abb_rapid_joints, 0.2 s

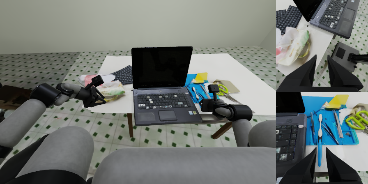R joints 26 28 23 -138 27 62 -4, 478 -327 30, 73 -2 -68, -2 -100 1, 26. L joints 29 69 38 -140 31 38 -61, 435 235 113, 30 -60 -74, -90 -44 0, 32. Torso joints 600. Base. Camera 64 59 551, 70 0 -72, 0 -100 0
T_ROB_R: MoveAbsJ [25.5,27.9,22.9,-137.5,27.0,61.8,-3.6], vmax, fine, tool0;
T_ROB_R: g_MoveTo 25.7;
T_ROB_L: MoveAbsJ [28.5,69.3,38.1,-140.5,31.3,38.2,-61.3], vmax, fine, tool0;
T_ROB_L: g_MoveTo 31.8;
Set_torso [600.0];
Set_base [0.0,0.0,0.0];

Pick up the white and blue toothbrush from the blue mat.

T_ROB_R: MoveAbsJ [25.5,27.8,22.4,-136.7,27.0,61.1,-3.0], vmax, fine, tool0;
T_ROB_L: g_MoveTo 31.4;
Set_base [-0.2,0.2,0.0];
